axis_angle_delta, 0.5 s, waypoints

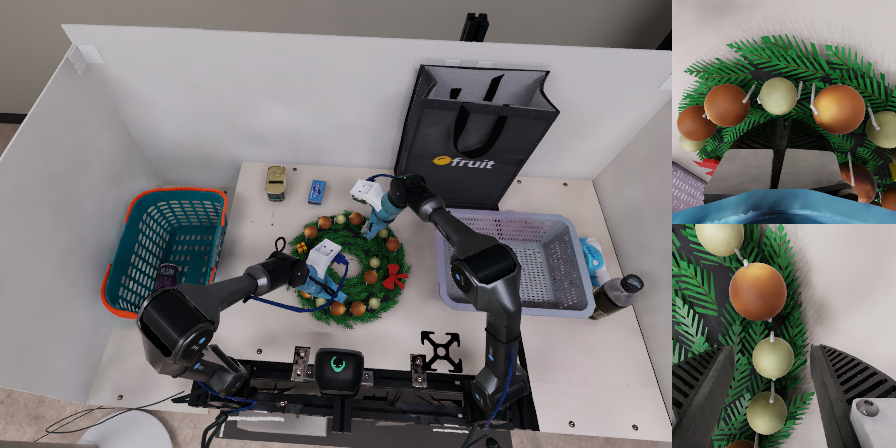R 418 -31 49, 18 25 -95, 88 -48 5, 51. L 225 73 38, 20 -34 -92, 55 82 -19, 0. Camera -136 42 974, 51 3 -86, 6 -100 1

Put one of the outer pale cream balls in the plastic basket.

right position: 0.3 0.3 -1.0; rotation: 0.30 -0.19 -0.93 0.1; gripper: 5.0
left position: -2.1 1.4 -2.4; rotation: 0.57 0.81 -0.15 5.7
